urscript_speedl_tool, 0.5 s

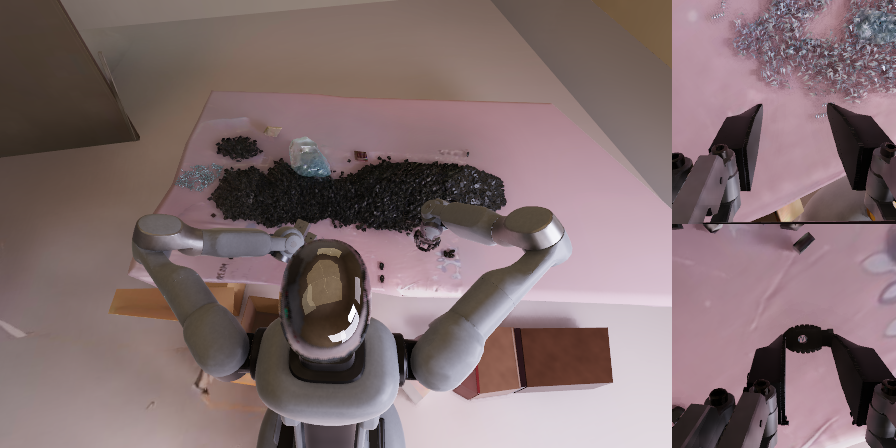R 323 1201 700, 6 99 16, 91 2 -42, 29. L -99 1208 657, 18 94 30, 90 -3 -44, 42. Camera 1273, 0 83 56, 100 0 0

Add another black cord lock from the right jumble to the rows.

speedl(in_tool([-0.067, -0.062, 0.001, -0.18, -0.07, 1.13]), a=5) # right
rq_move(196) # right
speedl(in_tool([-0.041, -0.172, -0.021, 0.37, -0.10, -1.04]), a=5) # left
rq_move(145) # left
